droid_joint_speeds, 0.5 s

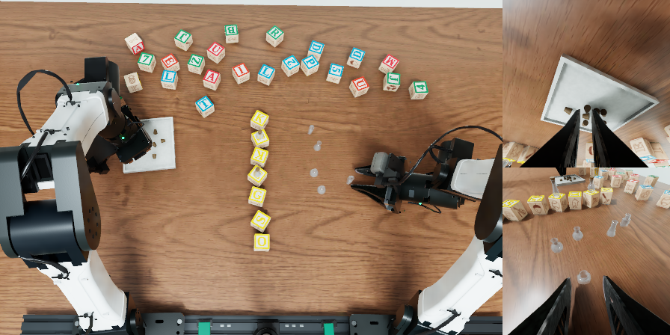R joints -18 115 44 -20 -66 -93, 303 -196 23, 29 85 -43, 95 -31 3, 37. L joints 5 113 72 -44 11 -117, 370 260 31, 10 -17 -98, 84 54 -1, 16. Camera 20 42 877, 34 -1 -94, 0 -100 2

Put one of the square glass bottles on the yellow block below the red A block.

[0.06, 0.00, -0.05, 0.18, 0.00, 0.14, 0.60, 0.00, 0.02, -0.01, 0.03, 0.00, 0.00, 0.82]
